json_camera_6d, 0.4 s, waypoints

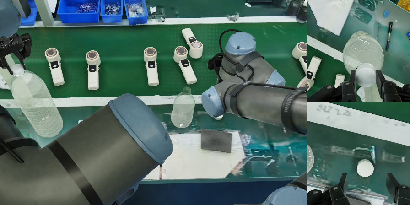R 239 13 1108, -1 57 82, 96 -22 16, 58. L -382 -98 869, -1 55 83, -86 42 -29, 32. Camera 985, 0 -57 -82
{"right": {"position": [0.239, 0.013, 1.108], "rotation": [-0.272, -0.794, 0.544, 0.962, -0.221, 0.159], "gripper": 0.058}, "left": {"position": [-0.382, -0.098, 0.869], "rotation": [0.511, 0.717, -0.473, -0.859, 0.422, -0.289], "gripper": 0.032}}

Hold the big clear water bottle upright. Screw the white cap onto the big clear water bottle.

{"right": {"position": [0.239, 0.024, 1.123], "rotation": [-0.272, -0.794, 0.544, 0.962, -0.220, 0.159], "gripper": 0.058}, "left": {"position": [-0.382, -0.095, 0.870], "rotation": [0.513, 0.710, -0.483, -0.859, 0.424, -0.288], "gripper": 0.072}}
